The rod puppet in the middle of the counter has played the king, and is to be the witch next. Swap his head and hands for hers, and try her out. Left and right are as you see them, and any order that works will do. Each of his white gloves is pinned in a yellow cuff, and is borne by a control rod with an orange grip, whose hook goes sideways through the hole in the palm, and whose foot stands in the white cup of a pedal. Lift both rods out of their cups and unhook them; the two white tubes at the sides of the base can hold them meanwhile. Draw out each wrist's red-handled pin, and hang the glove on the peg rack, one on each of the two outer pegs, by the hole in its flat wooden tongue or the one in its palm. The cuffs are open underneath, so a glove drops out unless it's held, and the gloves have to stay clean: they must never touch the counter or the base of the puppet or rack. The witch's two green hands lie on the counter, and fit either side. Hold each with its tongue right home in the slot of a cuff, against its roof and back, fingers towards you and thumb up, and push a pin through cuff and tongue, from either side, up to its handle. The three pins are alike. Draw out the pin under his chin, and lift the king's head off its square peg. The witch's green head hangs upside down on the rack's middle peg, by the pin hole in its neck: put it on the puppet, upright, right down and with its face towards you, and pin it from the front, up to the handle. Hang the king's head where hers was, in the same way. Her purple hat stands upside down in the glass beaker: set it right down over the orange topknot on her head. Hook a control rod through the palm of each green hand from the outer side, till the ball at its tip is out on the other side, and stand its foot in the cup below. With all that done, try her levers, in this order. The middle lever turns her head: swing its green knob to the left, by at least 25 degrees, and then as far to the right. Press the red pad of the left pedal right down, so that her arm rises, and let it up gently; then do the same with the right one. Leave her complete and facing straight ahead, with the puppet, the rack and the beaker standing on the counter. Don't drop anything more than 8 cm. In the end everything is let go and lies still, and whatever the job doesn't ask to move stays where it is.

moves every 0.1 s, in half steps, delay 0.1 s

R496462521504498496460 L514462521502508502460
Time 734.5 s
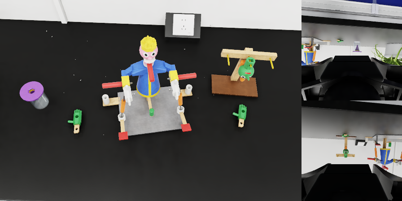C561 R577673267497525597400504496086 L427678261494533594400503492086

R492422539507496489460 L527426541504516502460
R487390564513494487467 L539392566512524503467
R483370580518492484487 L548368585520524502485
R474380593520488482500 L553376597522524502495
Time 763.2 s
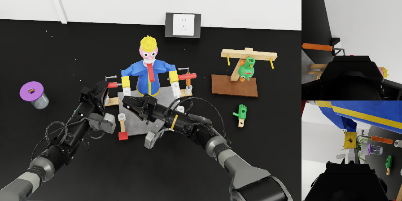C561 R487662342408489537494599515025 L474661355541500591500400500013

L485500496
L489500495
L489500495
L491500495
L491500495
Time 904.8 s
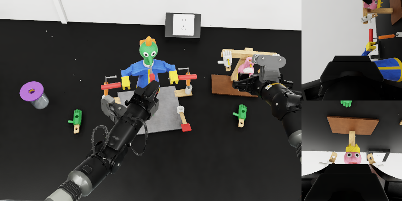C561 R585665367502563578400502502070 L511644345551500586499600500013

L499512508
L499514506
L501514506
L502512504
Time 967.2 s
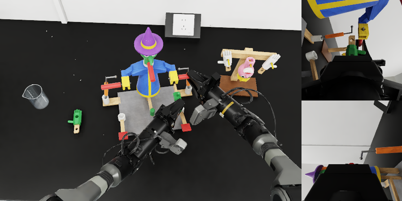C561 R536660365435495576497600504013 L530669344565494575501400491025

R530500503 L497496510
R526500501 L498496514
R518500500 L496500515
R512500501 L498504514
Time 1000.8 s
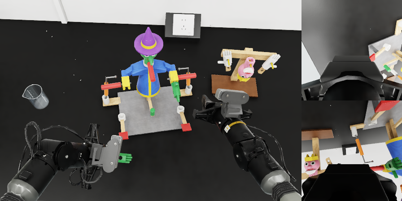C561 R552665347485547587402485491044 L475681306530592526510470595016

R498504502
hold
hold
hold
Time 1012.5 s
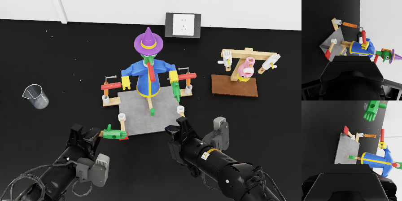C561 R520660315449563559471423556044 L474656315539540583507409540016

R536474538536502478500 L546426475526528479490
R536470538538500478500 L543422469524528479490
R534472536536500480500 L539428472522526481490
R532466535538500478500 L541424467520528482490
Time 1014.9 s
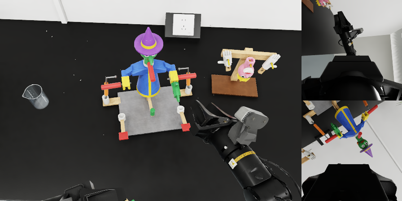C561 R536630322463523590420443482044 L496615270595504531507401492016

R497466506529496491500 L497488528487494487490
R497464506529494491500 L497486528487494487490
R496464504531494489500 L497486530489492487490
R494466505527494491500 L499488526489494489490
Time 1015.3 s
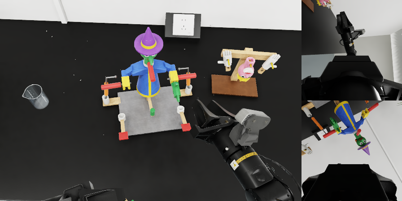C561 R536627322463519591417449477044 L496615270595504531506400493016

R493472507523496493500 L500492522491494491490
R493478509520496498500 L500496514495496494490
R493482509516496500500 L499500510
R493482509514496502500 L498500504
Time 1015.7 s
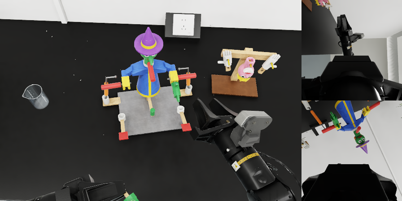C561 R536625321463516591415453474044 L496613272595501532502400498016

R493484509514496502500 L500502502
R493484509514496500500
R491486507512498501500
R493490507510498503500
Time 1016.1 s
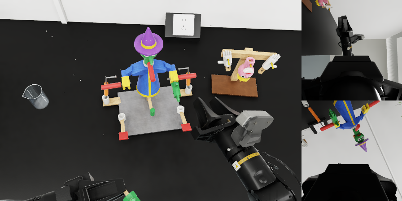C561 R536624322462513592416454472044 L496613273594501533502400498016

R494492505508498501500
R494494503
R498496500
hold
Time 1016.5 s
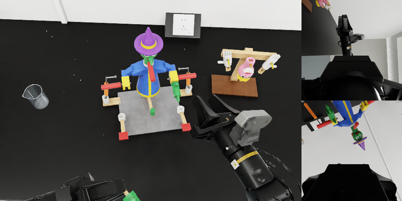C561 R536623323461510592416455470044 L496613273594501533502400497016

R499484492511498491500
R496468484524496481500
R496456478533492474500
R495446472539492470500
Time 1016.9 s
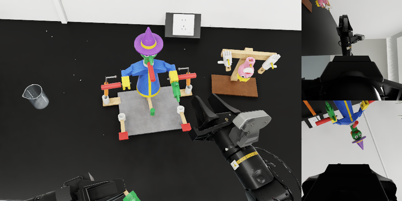C561 R535622322460506592415461465044 L496613273594501533502400497016

R492444467541492469500
R492448465541492469500
R492452463539492470500
R490456463539492470500
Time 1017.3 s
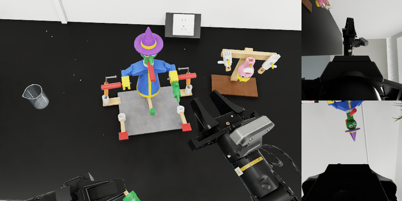C561 R533613318454493589413485454044 L496613273594501533502400497016

R488462461537492470500
R487466459537494472500
R487470457535494472500
R487472459535494472500
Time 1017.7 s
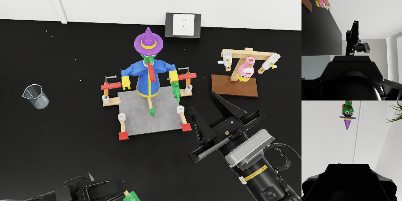C561 R530606311446482582416512448044 L496613273594501533502400497016

R487478459533494472500
R485482457533494472500
R485488457531494474500
R487490459531494474500
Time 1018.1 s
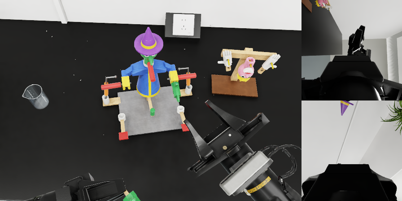C561 R526602302436474573424538447044 L496613273595501533502400497016

R488494461529496475500
R488498463529496475500
R488504463527496475500
R488508465528496477500
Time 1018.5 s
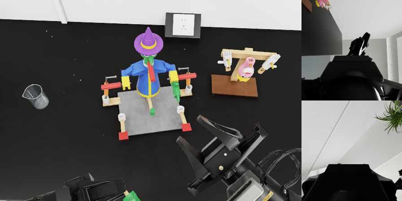C561 R522599293426470560437562453044 L496613273595501533502400497016

R490512467526498477500
R491514469526498477500
R493518473526498477500
R493520475524498479500
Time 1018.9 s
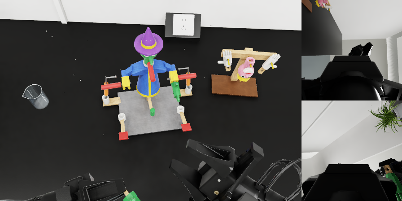C561 R517600282416472546453581464044 L496613273595501533502400497016

R493524475522498479500
R491524477522500479500
R492528481522500479500
R492528483522500481500
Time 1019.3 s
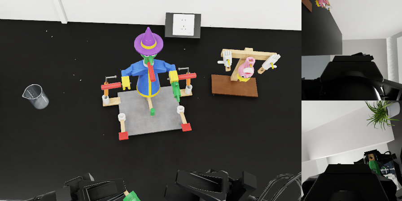C561 R514604271408478531471594480044 L496613273594501533502400497016

R493530487518500484500
R493526493515500486500
R494520505509504491500
R496514515506508495500
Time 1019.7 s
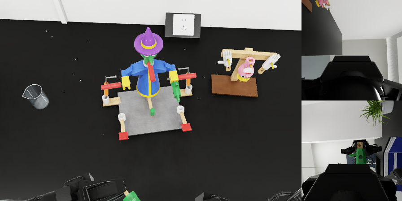C561 R512609261402488518487599495044 L496613273594501533502400497016

R494510523502510500500
R495506527498512502500
R495504531496512504500
R496500537493514507500
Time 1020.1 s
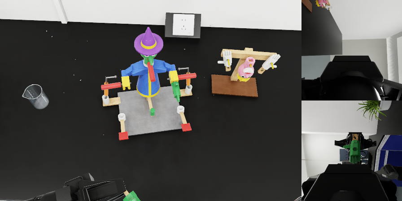C561 R511612256401494512494600504044 L496613273594501533502400497016

R494498539493516507500
R490498541493516507500
R488498542493518507500
R491494545489518507500
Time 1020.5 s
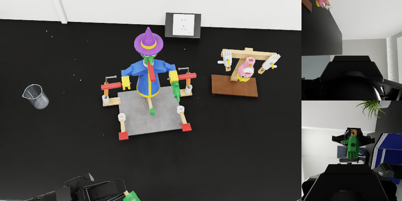C561 R510614253400496507497600509044 L496613273594501533502400497016

R496492553487522509500
R498490557485524512500
R498488559485524512500
R500488558485524512500
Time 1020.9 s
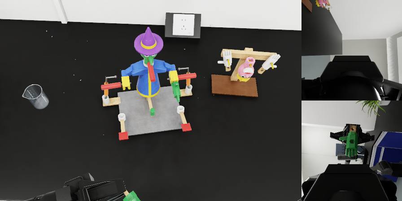C561 R509614252400497506498600509044 L496613273594501533502400497016

R500488558485524512500
R500490554487522511500
R501492544487518509500
R502496534491514507500
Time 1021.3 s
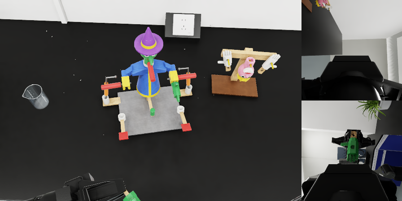C561 R509613256401494511495600506044 L496613273594501533502400497016

R500496520496508502500
R501498510
hold
hold
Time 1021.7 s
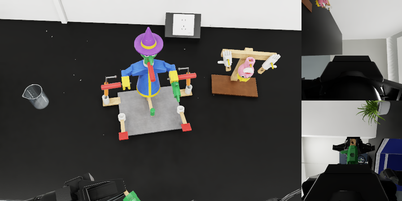C561 R509613260402493517494600503044 L496613273594501533502400497016

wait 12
R486500502
R476500503498502500500
R470502503
R478500504
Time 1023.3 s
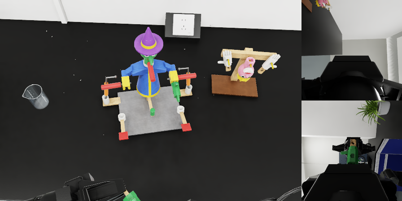C561 R507613260402494517494600503044 L496613273594501533502400497016

R480496504
R482494502
R480494500
R480494498
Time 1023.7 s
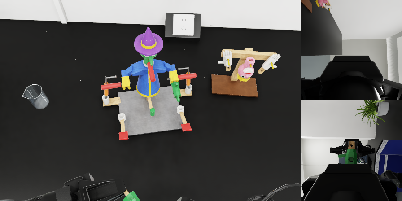C561 R504614261402494518495600503044 L496613273594501533502400497016

R480494498
R484494498
R490494497
R495494494
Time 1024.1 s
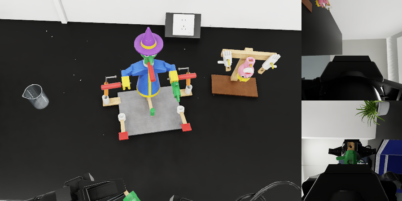C561 R501614262402494518495600502044 L496613273594501533502400497016

R497494492
R497494490
R497494490
R497494494
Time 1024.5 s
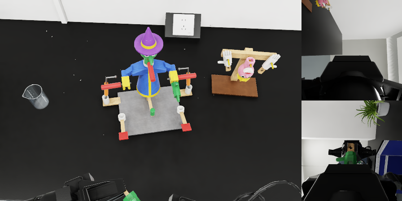C561 R501614262402494519495600502044 L496613273594501533502400497016

R500496496
R502496498
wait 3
R500498498
R500498498500500502460
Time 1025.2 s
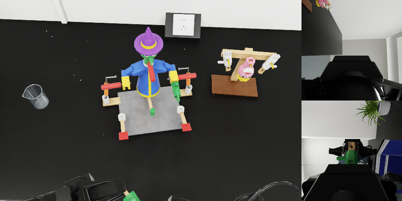C561 R501613262402494518494600503044 L496613273594501533502400497016

R500498498500500502460
R500498498500500500471
R500500498500500500476
R500500498498500500476
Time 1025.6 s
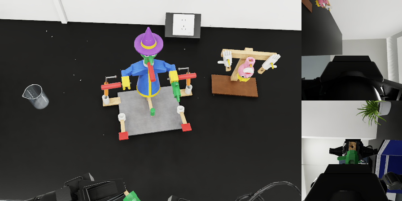C561 R501613261402493518494600503025 L496613273594501533502400497016

R502500500498500500476
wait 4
L500500500500500500520
L500500500500500500520
L500500500500500500515
hold
hold
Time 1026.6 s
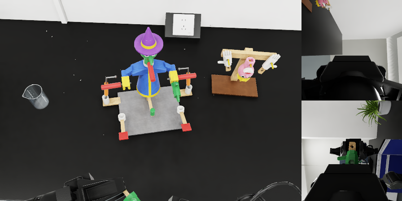C561 R501613261402493518493600502025 L496613273595501533502400497034

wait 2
L483500494
L467500490
R499516526500506498490 L460500486
R498530555496514496490 L465498478
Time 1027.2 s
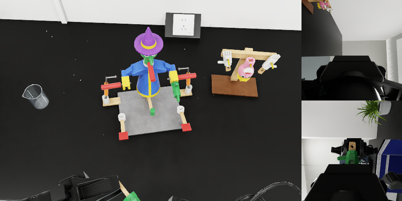C561 R501613261402493518493600502025 L493613274594501535501400498034

R496542575492518497490 L471500475
R497550585491522495490 L466512502502494504496
R497554587491522495490 L459526531505482506500
R497552581493520495490 L455534551507474507500
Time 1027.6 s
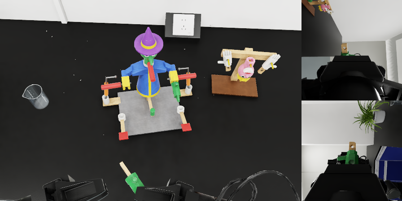C561 R500619272404496527496600500025 L487614273593501537502400498032

R496552575496516496490 L459540563509474507500
R494550569498512496490 L462542573507474505500
R491548565498510498490 L465544580504474502500
R494530541 L474530557502482500500
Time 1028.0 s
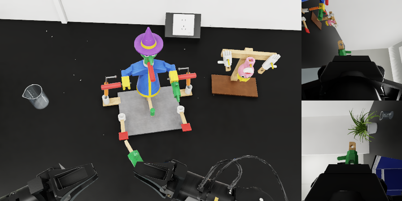C561 R499629285407500536499600497025 L481620283587502549506400495031

R490526537502504502490 L480530557504484500500
R484528540503502506490 L484532558506484497500
R481534546503500508490 L483538568508482497500
R485514528505498508490 L491528547506488497500
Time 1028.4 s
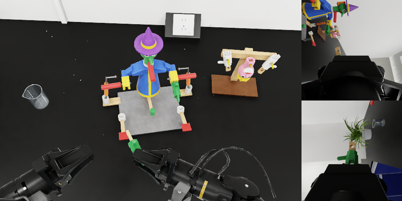C561 R497641297410504543501600492025 L476628296580501561505400495031

R480504522509496511490 L495524545508490497500
R472500521512494517490 L499522548510490495500
R465508528512494519490 L500528558511488495500
R471492511512492517490 L504514536510492497500
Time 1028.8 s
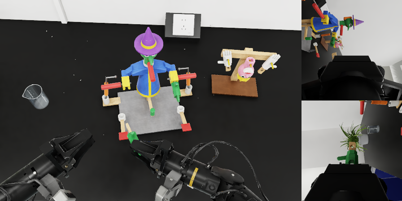C561 R495648304411504546499600490025 L474634305574500568504400496031

R469490509516494516490 L504510534512492497500
R465488512522496518490 L508508539514490496500
R462494520524498519490 L507514549513488494500
R471478507522494518490 L509498531516494496500
